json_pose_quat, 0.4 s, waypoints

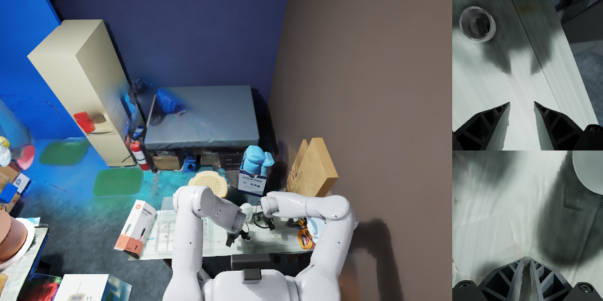R 383 -163 24, 1 0 -100, 97 23 1, 5. L 302 31 46, 0 -1 -100, -91 41 0, 22. Camera -84 77 1257, 63 -2 -78, -4 -100 0
{"right": {"position": [0.383, -0.163, 0.024], "rotation": [0.002, 0.622, 0.783, 0.002], "gripper": 0.005}, "left": {"position": [0.302, 0.031, 0.046], "rotation": [0.004, 0.542, -0.841, 0.002], "gripper": 0.022}}

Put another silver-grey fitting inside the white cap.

{"right": {"position": [0.344, -0.106, 0.027], "rotation": [0.003, 0.772, 0.635, 0.002], "gripper": 0.000}, "left": {"position": [0.300, 0.074, 0.048], "rotation": [0.002, 0.473, -0.881, -0.001]}}
